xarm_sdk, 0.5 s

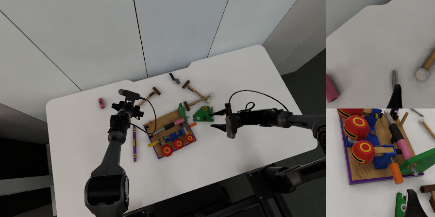R 305 -158 147, 39 72 -57, 90 -16 41, 44. L 509 177 103, 53 -16 -83, -55 -82 -19, 44. Camera 197 119 916, 29 -10 -95, -33 -94 0
right.set_servo_cartesian([304.6, -157.8, 147.5, 144.4, -45.3, 106.7])
right.set_gripper_position(371)
left.set_servo_cartesian([508.5, 176.9, 102.7, -167.4, -31.2, -40.5])
left.set_gripper_position(372)

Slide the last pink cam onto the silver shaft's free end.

right.set_servo_cartesian([304.4, -157.5, 147.5, 144.4, -45.3, 106.7])
left.set_servo_cartesian([545.4, 226.8, 105.4, -168.2, -42.3, -28.1])
left.set_gripper_position(371)
